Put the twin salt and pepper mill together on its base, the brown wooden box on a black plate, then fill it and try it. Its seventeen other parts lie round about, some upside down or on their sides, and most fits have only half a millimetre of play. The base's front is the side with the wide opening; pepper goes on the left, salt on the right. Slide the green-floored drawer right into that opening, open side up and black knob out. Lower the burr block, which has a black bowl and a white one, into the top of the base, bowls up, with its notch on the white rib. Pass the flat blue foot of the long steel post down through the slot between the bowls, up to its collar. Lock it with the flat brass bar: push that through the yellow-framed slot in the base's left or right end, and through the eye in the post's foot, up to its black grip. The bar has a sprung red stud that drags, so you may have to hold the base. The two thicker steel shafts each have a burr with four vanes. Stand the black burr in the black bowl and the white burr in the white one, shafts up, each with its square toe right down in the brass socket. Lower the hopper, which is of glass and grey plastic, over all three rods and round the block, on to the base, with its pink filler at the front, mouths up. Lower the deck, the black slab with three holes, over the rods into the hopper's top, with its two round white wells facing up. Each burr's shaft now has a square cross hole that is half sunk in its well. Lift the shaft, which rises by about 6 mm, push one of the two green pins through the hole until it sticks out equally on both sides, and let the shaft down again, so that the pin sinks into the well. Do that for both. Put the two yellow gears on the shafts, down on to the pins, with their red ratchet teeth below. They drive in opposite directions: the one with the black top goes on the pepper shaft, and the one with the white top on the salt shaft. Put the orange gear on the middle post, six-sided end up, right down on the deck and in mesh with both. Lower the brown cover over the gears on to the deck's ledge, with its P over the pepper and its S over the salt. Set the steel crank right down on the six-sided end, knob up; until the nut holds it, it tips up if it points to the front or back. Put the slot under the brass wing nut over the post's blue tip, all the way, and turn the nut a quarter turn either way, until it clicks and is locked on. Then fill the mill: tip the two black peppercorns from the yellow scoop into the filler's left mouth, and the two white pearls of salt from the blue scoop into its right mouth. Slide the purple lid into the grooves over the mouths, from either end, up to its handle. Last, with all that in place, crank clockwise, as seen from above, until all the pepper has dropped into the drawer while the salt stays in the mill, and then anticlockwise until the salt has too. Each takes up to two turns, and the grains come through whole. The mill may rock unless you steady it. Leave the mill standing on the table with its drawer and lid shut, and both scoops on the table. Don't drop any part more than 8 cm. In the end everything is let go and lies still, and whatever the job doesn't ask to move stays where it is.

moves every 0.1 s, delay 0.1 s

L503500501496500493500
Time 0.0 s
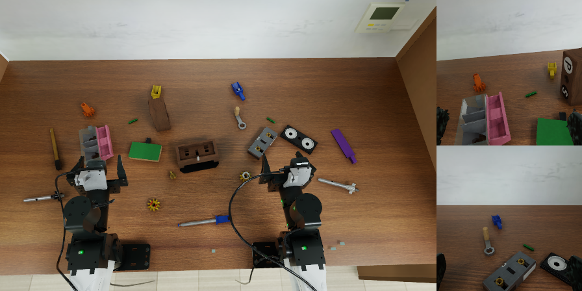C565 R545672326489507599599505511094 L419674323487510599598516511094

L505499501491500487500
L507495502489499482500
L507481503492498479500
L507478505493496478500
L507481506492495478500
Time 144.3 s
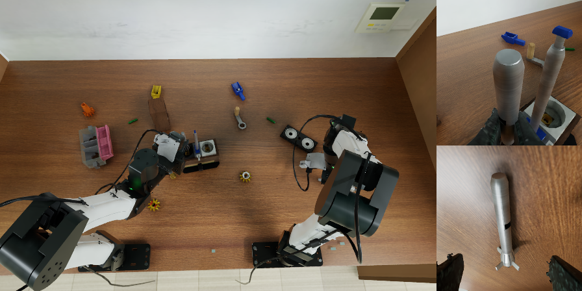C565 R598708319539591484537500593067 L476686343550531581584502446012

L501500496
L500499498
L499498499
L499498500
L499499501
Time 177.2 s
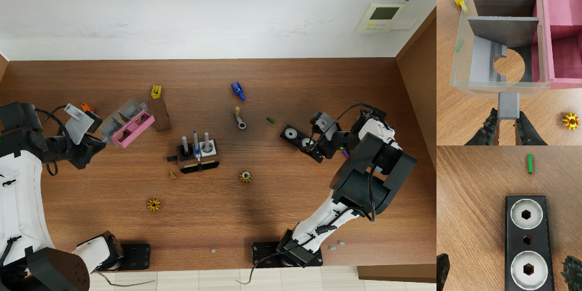C565 R576701352446574540561502579089 L424662329543577547577496437014

R515506506499499496505 L544465515511529496490
R514506506499499497505 L546467515510528495490
R510507507 L548474514509526494490
R507507508 L550479514509525494490
R505506508 L540481512508519493490
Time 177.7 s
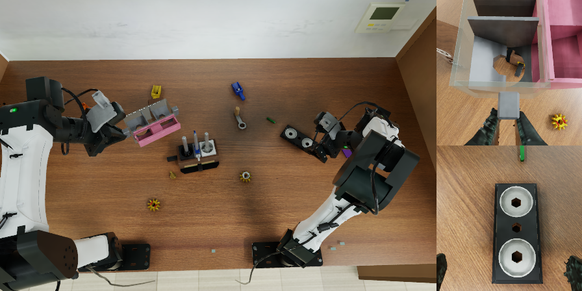C565 R580702353447576539560501580093 L440657332556577530551497414014

R504507509 L540485512507517493490
R502508509 L542488513507516493490
R501508509 L541489513507515493490
R500509509 L541493514506513492490
R500510508 L541494515506512492490
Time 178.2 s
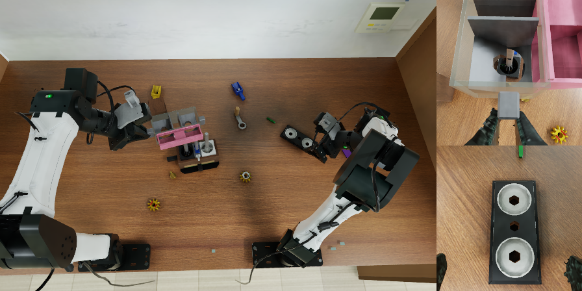C565 R580703353448576539560501580093 L454660335562577518531497405014

R499510506 L533492512504509492490
R498511506 L522491507502505492490
R497511506 L515488507503502492490
R496512505 L513491507503502492490
R495512504 L512497504502502492490
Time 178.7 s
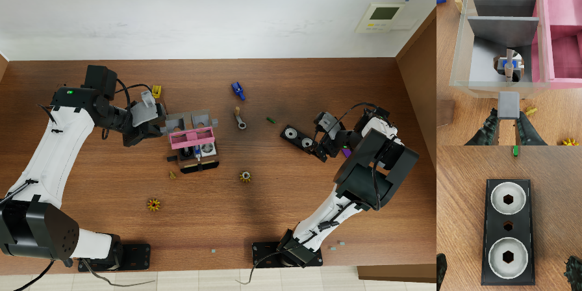C565 R581704355449576540561499580093 L461663337563576515522500403014

R496511503 L511505503501502492490
R495511502 L511509501500502493490
R495511502 L511507501500502493490
R495511502 L509503500500501494490
R495511502 L507505499499501495490
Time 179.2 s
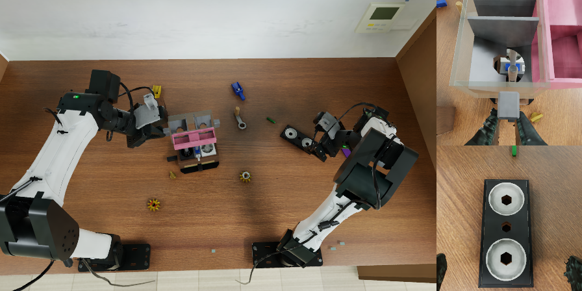C565 R581705355449576540560498580093 L462667338565574515522501402014

R496509501 L508501502500501494490
R498505500 L507502501500501495490
L506504501500500496490
L505505501500500496490
L507502502501500495490
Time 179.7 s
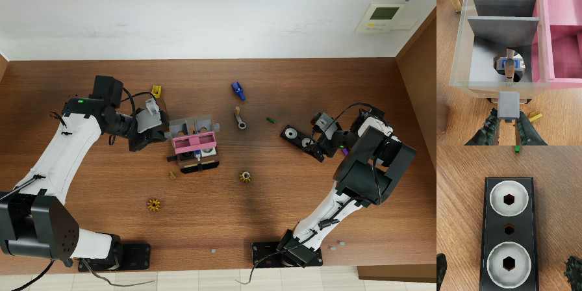C565 R580707355448577538561501580093 L462672338565574515522500402014

L507498502501501495490
L507494502500501495490
L507492502501501495490
L507492502501501495490
L507492502501501495490
L507492502501501495490
L507492502501501495490
L507492502501501495490
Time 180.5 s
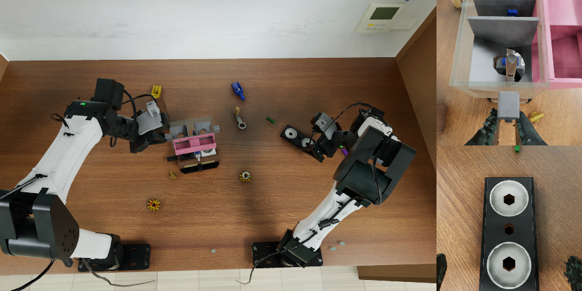C565 R580708355448577538561501580093 L463674338565574515522500402014

L506493501500501496490
L504495501500500497490
L502496502
L501497502
L500498502
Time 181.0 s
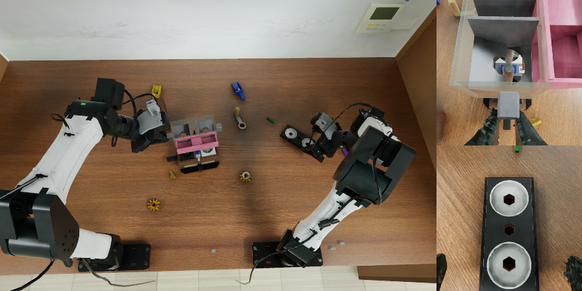C565 R580708355448577538561501580093 L464672338568572514521499402014

L500498502
L500498502
L500499502
L500498502
L499499502
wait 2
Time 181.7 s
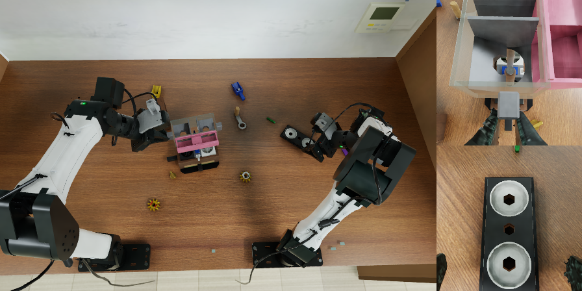C565 R580708355448577538561501580093 L464672338568571515522500402014

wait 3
L500504500499500500490
L499508501498500501490
L500512501
L500514500
L499518498501501501490
L499525493501501501490
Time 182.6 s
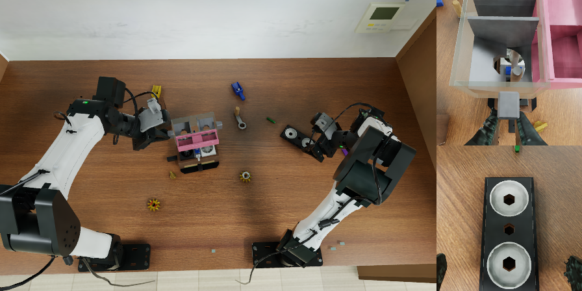C565 R580708355448577538561501580093 L464673341569571516522501402014

L499534489
L496543486496500504490
L494542485493499505490
L493549483492499507490
L491554482492498509490
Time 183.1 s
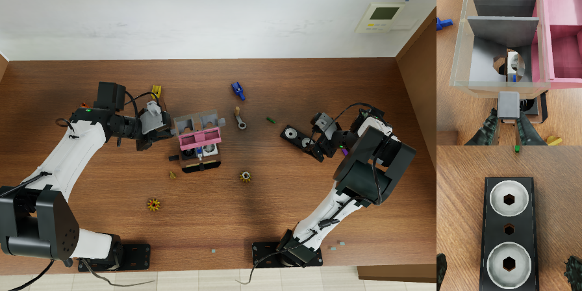C565 R580708355448577538561501580093 L467674342575563521520509402014

L491558481491498510490
L489558481489497512490
L487561480487496514490
L486564481486496515490
L485567481486496516490
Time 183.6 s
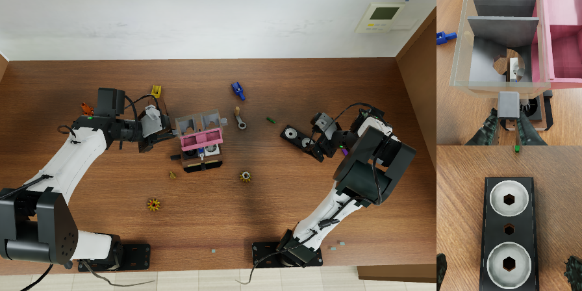C565 R580708355448577538561501580093 L468675342579557523519514403014

L485569481485496517490
L484569480484495518490
L484567480484495519490
L483570480484495519490
L483570480484495519490
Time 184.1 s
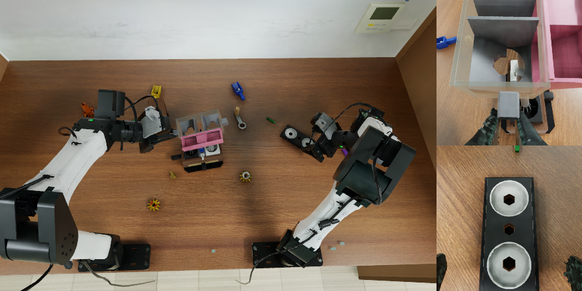C565 R580708355448577538561501580093 L469675342580555524518516403014

L483569480484495519490
L483568480484495520490
L483568480484494520490
L482568480484494520490
L482568480484494520490
L482569480484495520490
